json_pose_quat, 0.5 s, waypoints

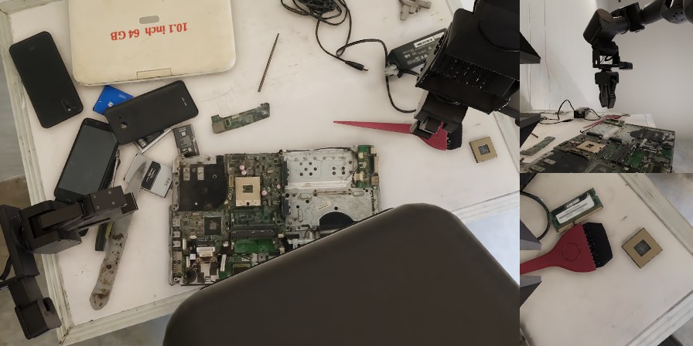R 266 -300 64, -3 -3 -100, -70 71 0, 26. L 301 161 136, 0 -100 0, -1 0 -100, 48. Camera 153 19 758, 18 -7 -98, -37 -93 0
{"right": {"position": [0.266, -0.300, 0.064], "rotation": [0.021, 0.379, -0.925, 0.010], "gripper": 0.026}, "left": {"position": [0.301, 0.161, 0.136], "rotation": [0.001, 0.002, -0.708, 0.706], "gripper": 0.048}}

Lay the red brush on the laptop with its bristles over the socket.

{"right": {"position": [0.272, -0.289, 0.051], "rotation": [0.023, 0.520, -0.854, 0.010]}}
